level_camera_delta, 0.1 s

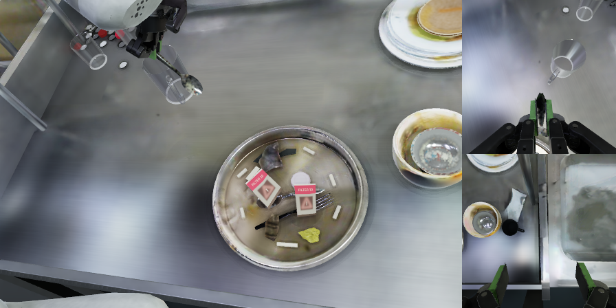R 417 337 260, 8 90 43, 98 0 -18, 88. L -286 430 598, -46 82 35, 51 -8 86, 13. Camera 721, -23 78 58, 96 28 0

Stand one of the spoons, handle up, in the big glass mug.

L474477557513524519487
